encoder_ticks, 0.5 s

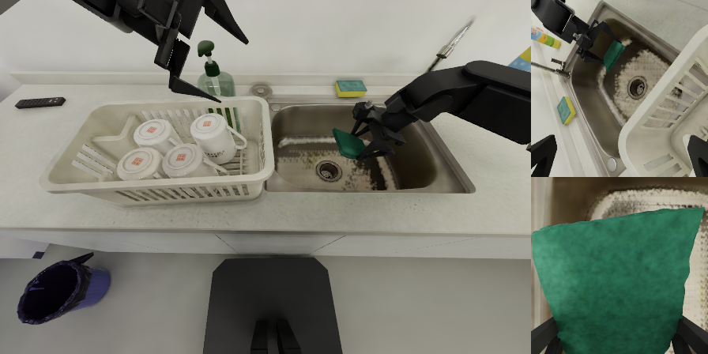R joints -64 54 74 -88 -66 57 55, 524 -234 53, 1 41 -91, 100 -1 0, 74. L joints 87 -45 -70 98 18 -65 15, 522 84 259, -5 -80 -60, -57 51 -65, 100. Torso joints 78. Base. Camera 220 24 413, 51 -1 -86, -2 -100 0
1322,2668,2885,1052,1298,2699,2673,74,3032,1536,1246,3159,2257,1303,2222,100,78,0,0,2048

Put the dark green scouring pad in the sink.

1332,2644,2912,1076,1388,2681,2709,60,3082,1558,1219,3153,2113,1208,2306,100,78,0,0,2048
